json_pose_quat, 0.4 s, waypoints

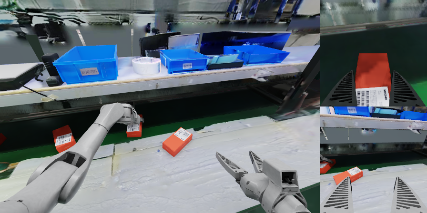R 348 -263 218, 93 0 -36, 1 -100 3, 119. L 742 197 35, 66 2 -75, 4 -100 0, 104. Base. Camera 53 27 657, 81 -1 -58, -1 -100 0
{"right": {"position": [0.348, -0.263, 0.218], "rotation": [0.008, 0.826, 0.013, 0.564], "gripper": 0.119}, "left": {"position": [0.742, 0.197, 0.035], "rotation": [0.006, -0.935, -0.019, -0.353], "gripper": 0.104}, "base": [0.000, 0.000, 0.000]}

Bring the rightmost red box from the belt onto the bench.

{"left": {"position": [0.743, 0.196, 0.037], "rotation": [0.006, -0.935, -0.019, -0.355], "gripper": 0.063}}
